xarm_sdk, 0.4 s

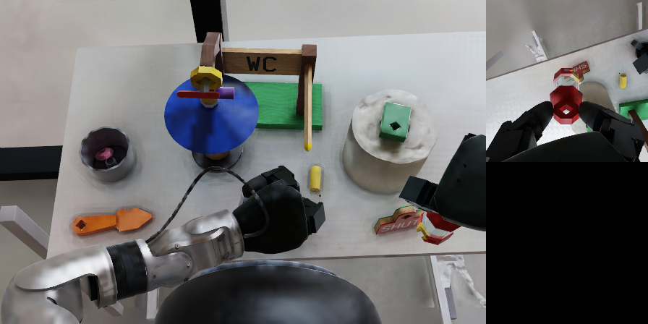R 227 -204 201, 25 -7 -97, 28 96 0, 28, tips -14 68 131, -15 104 129, -50 44 61. L 292 -21 59, 55 -3 -83, -4 -100 1, 29, tips 27 67 121, 31 103 127, 53 42 46. Camera -8 5 766, 46 3 -89, 1 -100 -3
right.set_servo_cartesian([226.7, -203.9, 200.7, 180.0, 15.0, 163.7])
right.set_gripper_position(252)
right.move_thumb(-14.2, 67.7, 131.3)
right.move_index(-14.8, 104.3, 128.7)
right.move_middle(-50.0, 43.9, 61.3)
left.set_servo_cartesian([291.9, -21.3, 59.3, 179.2, -33.5, -2.0])
left.set_gripper_position(259)
left.move_thumb(27.2, 67.2, 121.4)
left.move_index(30.5, 103.1, 126.7)
left.move_middle(52.8, 41.5, 46.1)

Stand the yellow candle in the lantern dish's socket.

right.set_servo_cartesian([226.8, -204.1, 200.5, 180.0, 15.0, 163.6])
right.set_gripper_position(0)
right.move_thumb(-14.2, 68.1, 131.0)
right.move_index(-14.9, 104.6, 128.8)
left.set_servo_cartesian([302.3, -59.5, 45.4, 180.5, -33.0, -4.8])
left.set_gripper_position(315)
left.move_thumb(27.1, 67.5, 121.3)
